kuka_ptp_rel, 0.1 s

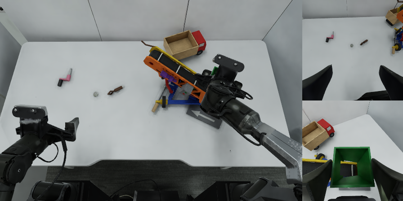R joints 39 86 -59 -52 58 89, 347 -216 227, 64 -32 -70, -44 -90 1, 71. L joints -5 35 -37 -3 50 0, 196 272 258, 69 -11 -71, -10 -99 5, 90. Camera 2 -3 847, 40 2 -92, 1 -100 -2

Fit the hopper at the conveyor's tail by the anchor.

R: PTP_REL {A1 0.05, A2 0.07, A3 -0.04, A4 -0.01, A5 0.03, A6 0.06}
R: GRIP(29.6)
L: GRIP(90.2)
